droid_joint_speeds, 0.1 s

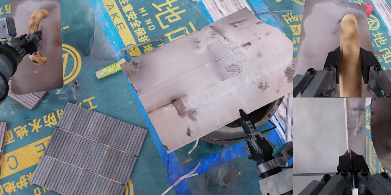R joints -86 48 9 105 116 -4 -27, 428 -131 349, 84 55 3, 2 2 -100, 3. L joints 106 -5 -49 -117 -111 3 -32, 513 410 392, 77 3 -63, 26 -93 27, 24. Camera 114 39 1176, 35 7 -94, 21 -98 0

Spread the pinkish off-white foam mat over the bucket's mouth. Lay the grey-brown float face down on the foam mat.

[0.09, 0.07, 0.03, -0.29, 0.06, -0.02, -0.01, 1.00, 0.61, 1.31, -0.07, -0.15, -0.75, -1.18, 0.03, 1.00]
